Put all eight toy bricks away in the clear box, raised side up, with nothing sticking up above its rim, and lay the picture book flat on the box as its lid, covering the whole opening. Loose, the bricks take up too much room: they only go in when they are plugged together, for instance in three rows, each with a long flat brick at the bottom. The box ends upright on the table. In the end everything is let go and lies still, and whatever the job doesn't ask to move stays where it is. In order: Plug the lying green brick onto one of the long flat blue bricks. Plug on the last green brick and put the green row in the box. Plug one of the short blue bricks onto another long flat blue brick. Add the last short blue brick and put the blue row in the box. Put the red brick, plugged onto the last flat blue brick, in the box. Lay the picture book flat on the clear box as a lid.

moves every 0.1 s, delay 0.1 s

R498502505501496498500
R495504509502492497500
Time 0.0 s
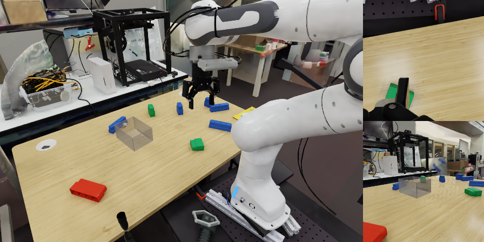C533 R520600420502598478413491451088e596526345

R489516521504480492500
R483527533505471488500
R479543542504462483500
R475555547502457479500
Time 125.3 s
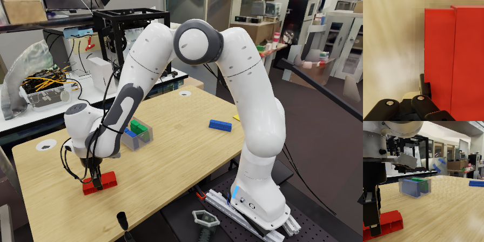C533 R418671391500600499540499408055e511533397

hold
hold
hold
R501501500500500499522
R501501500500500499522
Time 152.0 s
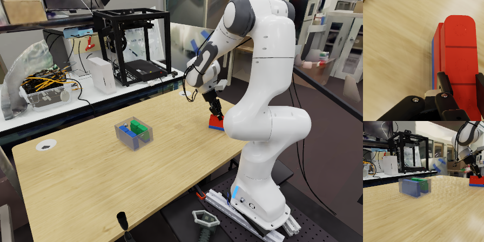C533 R556657492547584473465490407025e560522427

R500496499
R500492499
R500486499
R501480499
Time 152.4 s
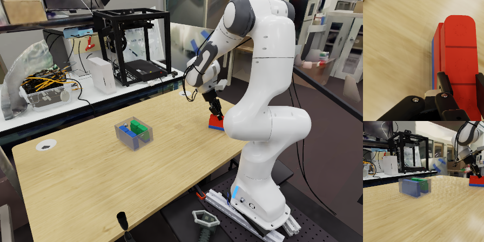C533 R556657493547584473465489407025e560522427

R501476498
R502472498
R502477497
R502482496
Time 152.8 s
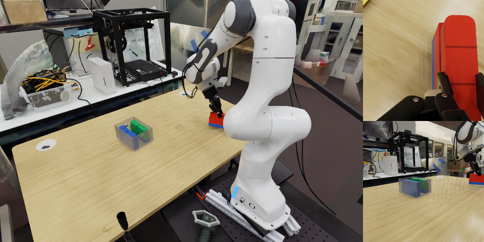C533 R556653493546584472465488407025e560521425

R502488496
R502492495
R502493495
R502493495
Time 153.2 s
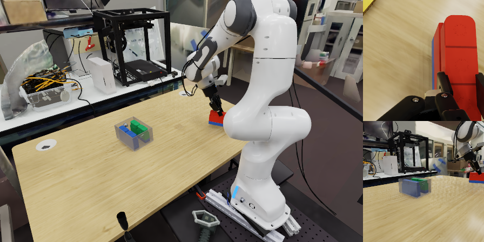C533 R556651493546584472465489407025e560520424

R502494495
R502495495
R501497496
R501499497
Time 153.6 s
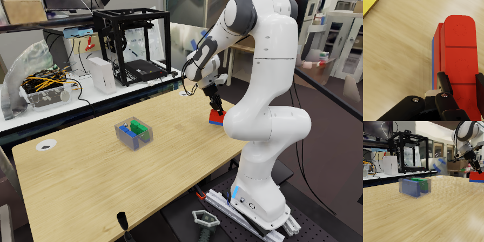C533 R556649493547584473465490407025e560519422

hold
hold
R499502502
R499502502
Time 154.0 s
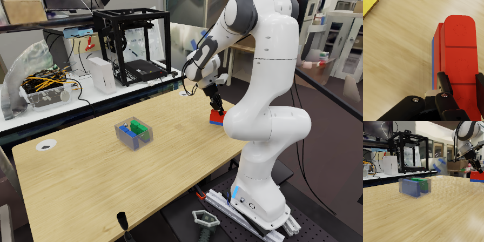C533 R557648492547584473465490407025e560519421

R499502502
R499502502
R499502502
R499502502
R499502502
R499502502
R499502502
R499502501
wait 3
R493494499
R486487498
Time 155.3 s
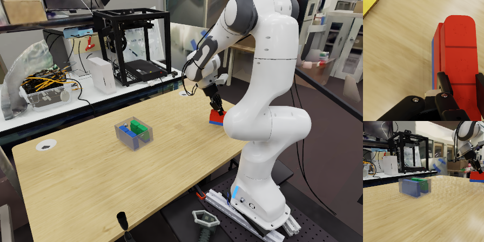C533 R556649492547584473465490407025e560519421

R466475494
R449463489
R432457483
R421456480501501497490
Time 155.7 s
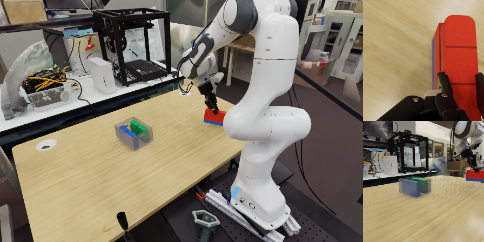C533 R546645491545585473466488407025e558519420

R416460478501502496490
R415466478501504496490
R415471479501506496490
R414477480500508496490
